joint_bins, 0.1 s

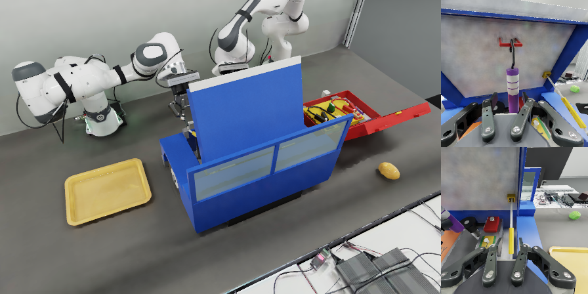R joints -43 76 108 -141 -116 81 96, 475 -193 306, 75 1 -66, 1 -100 0, 42. L joints -14 20 -45 -119 123 120 -132, 521 -2 334, 97 -20 -17, -20 -98 1, 62. Camera 1335 -459 1077, -64 29 -71, 41 91 0

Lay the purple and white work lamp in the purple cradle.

128 128 128 128 128 128 128 127 128 129 127 128 127 127 128 185
